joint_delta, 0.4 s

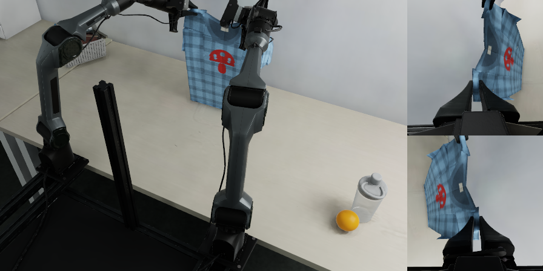R joints 10 105 -114 16 44 -83, 501 -103 387, 76 42 -49, 59 -15 79, 12. L joints -18 104 -109 -19 41 82, 497 99 384, 77 -43 -48, -60 -20 -78, 12. Camera -550 -531 955, 64 36 -67, 49 -87 0

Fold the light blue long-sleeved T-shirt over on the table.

R501483515502502504488 L494479521502486495488
